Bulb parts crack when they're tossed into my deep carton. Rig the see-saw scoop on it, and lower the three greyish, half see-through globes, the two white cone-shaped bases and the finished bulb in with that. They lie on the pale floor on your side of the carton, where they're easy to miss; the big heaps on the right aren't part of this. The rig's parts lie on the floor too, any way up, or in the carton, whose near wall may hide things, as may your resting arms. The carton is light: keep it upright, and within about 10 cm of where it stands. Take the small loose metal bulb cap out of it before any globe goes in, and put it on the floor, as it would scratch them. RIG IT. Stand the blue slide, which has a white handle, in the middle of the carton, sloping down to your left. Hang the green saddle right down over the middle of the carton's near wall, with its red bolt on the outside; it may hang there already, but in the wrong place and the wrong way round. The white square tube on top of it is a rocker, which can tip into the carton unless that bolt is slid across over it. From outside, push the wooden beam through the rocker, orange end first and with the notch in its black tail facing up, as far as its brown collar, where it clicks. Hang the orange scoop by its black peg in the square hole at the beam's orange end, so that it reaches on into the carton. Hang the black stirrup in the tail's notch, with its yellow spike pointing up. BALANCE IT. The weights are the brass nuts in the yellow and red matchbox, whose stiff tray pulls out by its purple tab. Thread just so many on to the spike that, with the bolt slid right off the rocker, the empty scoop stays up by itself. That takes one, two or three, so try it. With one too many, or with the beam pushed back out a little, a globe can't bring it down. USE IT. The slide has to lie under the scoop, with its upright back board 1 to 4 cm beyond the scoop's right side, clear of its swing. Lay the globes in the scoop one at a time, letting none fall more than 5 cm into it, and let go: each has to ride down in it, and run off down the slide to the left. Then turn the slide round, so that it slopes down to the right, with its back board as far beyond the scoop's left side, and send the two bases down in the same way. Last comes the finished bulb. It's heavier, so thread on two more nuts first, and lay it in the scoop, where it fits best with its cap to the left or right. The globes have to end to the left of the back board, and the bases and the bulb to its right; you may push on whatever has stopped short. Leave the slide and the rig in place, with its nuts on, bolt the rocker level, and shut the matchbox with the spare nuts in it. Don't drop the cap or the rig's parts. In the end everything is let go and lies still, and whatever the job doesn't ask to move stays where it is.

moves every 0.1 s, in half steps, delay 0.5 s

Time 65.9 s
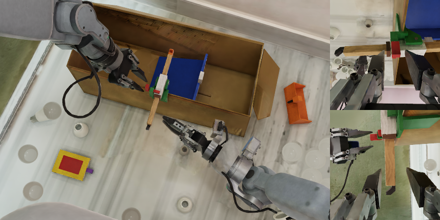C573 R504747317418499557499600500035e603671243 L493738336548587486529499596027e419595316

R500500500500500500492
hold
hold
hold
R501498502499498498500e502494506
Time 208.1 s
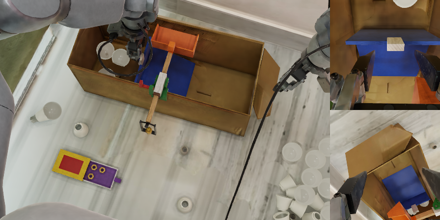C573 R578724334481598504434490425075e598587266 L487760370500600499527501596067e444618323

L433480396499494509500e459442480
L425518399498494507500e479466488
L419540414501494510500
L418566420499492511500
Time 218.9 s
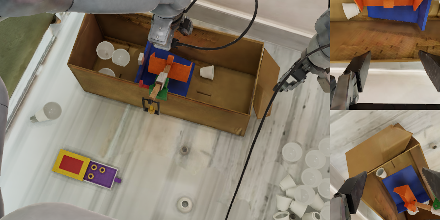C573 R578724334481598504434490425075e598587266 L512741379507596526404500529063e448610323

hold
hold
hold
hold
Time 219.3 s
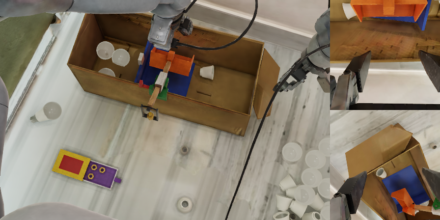C573 R578724334481598504434490425075e598587266 L512741379507596526404500529063e448610323

hold
hold
hold
hold
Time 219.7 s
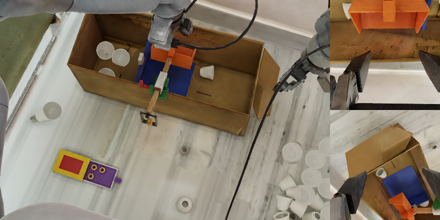C573 R578724334481598504434490425075e598587266 L512741379507596526404500529063e448610323

hold
hold
hold
hold
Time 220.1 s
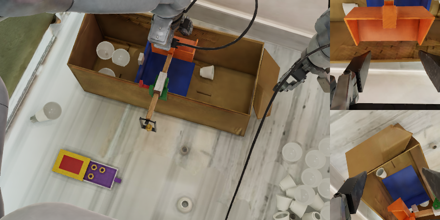C573 R578724334481598504434490425075e598587266 L512741379507596526404500529063e448609323

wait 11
L501486491498500501509
L504474480496500501509
L509466440492500501506
L514468404488498502500
L517484378486500503500
L519498371486500503500e485498499
L514514368484500503500e488514502
L518522367484500501500
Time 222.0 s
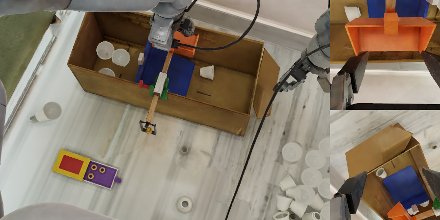C573 R578724334481598504434490425075e598587266 L512737373506597523404499528071e447607323

L516530370484500503500
L517536371484500503500
L515542372486500503500
L512546375486500503500e513556506
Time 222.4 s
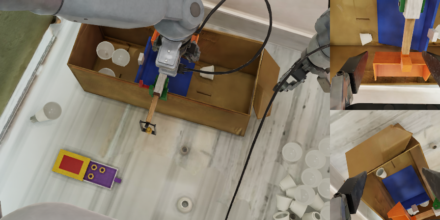C573 R578724334481598504434490425075e598587266 L515736349503599514403499526071e445604322

L512552375484500503500e514568504
L515556377484498501500
L514560381484500501500
L513564383484500503500
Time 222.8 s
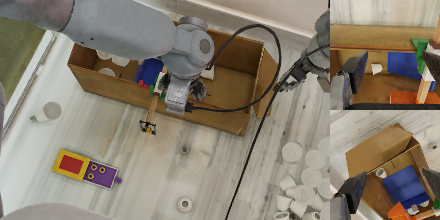C573 R578724334481598504434490425075e598587266 L517743324501600504403500524071e448609323

L511574390484498503500e521598488
L511580397484498503500e513610483
L508590406484496503500
L512594418486498503500
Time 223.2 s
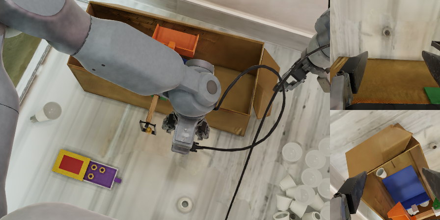C573 R578724334481598504434490425075e598587266 L519754300499600494403500523071e452622323

L504590444488498502500
L500580464491498503500e493590467
L499558485494496502500e480574473
L501536485494494500500
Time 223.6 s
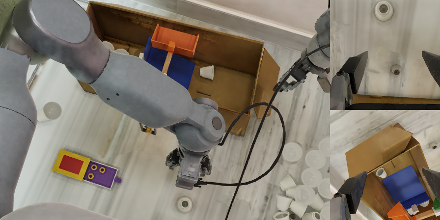C573 R578724334481598504434490425075e598587266 L521770279496598483402500522071e457640320

L504516499
L503506501
L504500501
L504500499
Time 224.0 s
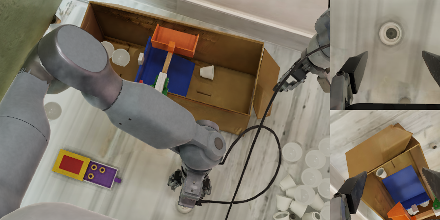C573 R578724334481598504434490425075e598587266 L521785270494597476402499521071e460654315

L504500499
L504500499
hold
hold
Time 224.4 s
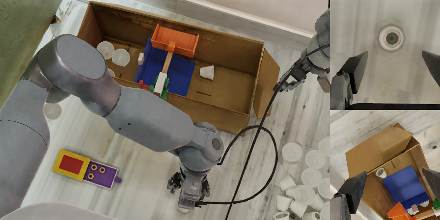C573 R578724334481598504434490425075e598587266 L521787270494597475402500520071e459658313

hold
L501516496
L499530490
L495540487
L494542487e491548474
L494544489e486552471
L495544485
L497540491
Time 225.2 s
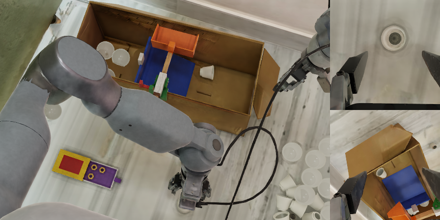C573 R578724334481598504434490425075e598587266 L522790269495597475402500520071e459660311

L497536492
L494522496e492526482
L496508499e488518489
hold
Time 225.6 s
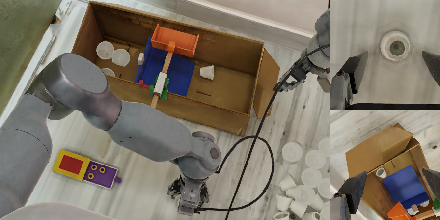C573 R578724334481598504434490425075e598587266 L521798266495597475402500520071e458668307

L499500503
L495502504
L497500503
hold
